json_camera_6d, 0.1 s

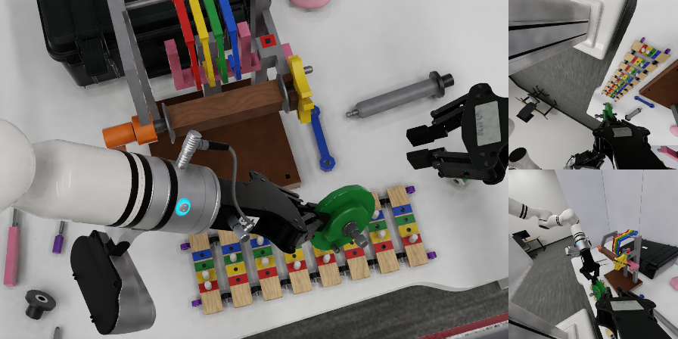R 152 -21 613, -84 20 50, 11 -84 53, 20. L 56 45 654, 75 15 64, -47 -57 67, 8. Camera 822, 0 -34 -94
{"right": {"position": [0.152, -0.021, 0.613], "rotation": [-0.527, -0.504, -0.684, 0.115, -0.840, 0.530], "gripper": 0.020}, "left": {"position": [0.056, 0.045, 0.654], "rotation": [-0.467, 0.807, 0.362, -0.467, -0.572, 0.674], "gripper": 0.008}}

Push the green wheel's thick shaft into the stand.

{"right": {"position": [0.147, -0.011, 0.619], "rotation": [-0.568, -0.469, -0.677, 0.054, -0.841, 0.538], "gripper": 0.020}, "left": {"position": [0.055, 0.048, 0.656], "rotation": [-0.510, 0.767, 0.388, -0.422, -0.617, 0.665], "gripper": 0.000}}
